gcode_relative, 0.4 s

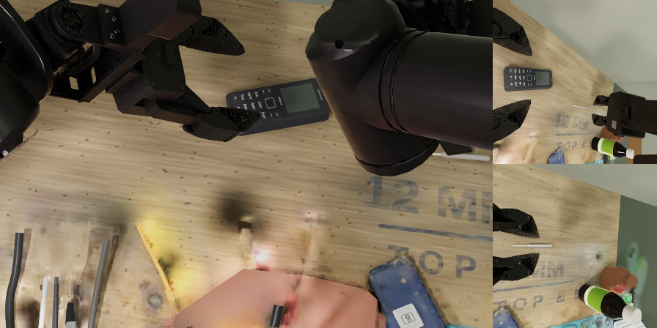R 525 -325 73, -5 -55 -83, -100 10 0, 26. L 577 -89 78, 19 -79 -58, -98 -19 -6, 73. Camera 151 -3 853, 39 -9 -92, -4 -100 9

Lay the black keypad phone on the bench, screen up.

T1 G91 G1 X-0.3 Y-0.3 Z4.8 A0.0 B0.0 C0.0 S25.6
T2 G91 G1 X0.0 Y0.0 Z0.0 A0.0 B0.0 C0.0 S74.3
